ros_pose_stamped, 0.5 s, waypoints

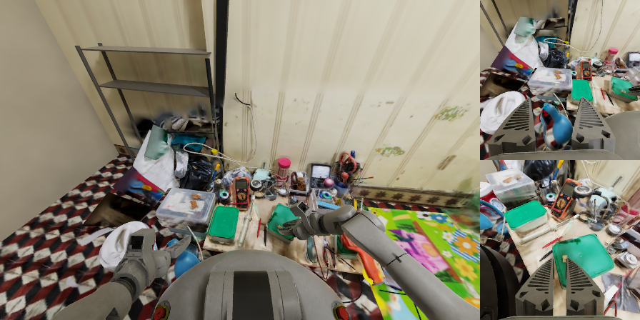R 477 -170 103, 40 40 -82, 69 -72 -2, 31. L 342 267 272, 77 -1 -63, -2 -100 -1, 119. Base. Camera 43 26 856, 78 0 -63, 0 -100 0
right_pose: {position: {x: 0.4769, y: -0.1701, z: 0.1026}, orientation: {x: -0.887, y: -0.353, z: -0.274, w: 0.118}}
right_gripper: {position: 0.0312}
left_pose: {position: {x: 0.3419, y: 0.2675, z: 0.2720}, orientation: {x: -0.904, y: 0.010, z: -0.428, w: 0.001}}
left_gripper: {position: 0.1186}
base: {forward: 0.0000, left: 0.0000, turn_left: 0.000}

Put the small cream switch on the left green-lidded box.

right_pose: {position: {x: 0.4959, y: -0.1761, z: 0.0979}, orientation: {x: -0.875, y: -0.392, z: -0.258, w: 0.117}}
right_gripper: {position: 0.0317}
left_pose: {position: {x: 0.3419, y: 0.2675, z: 0.2721}, orientation: {x: -0.904, y: 0.010, z: -0.428, w: 0.001}}
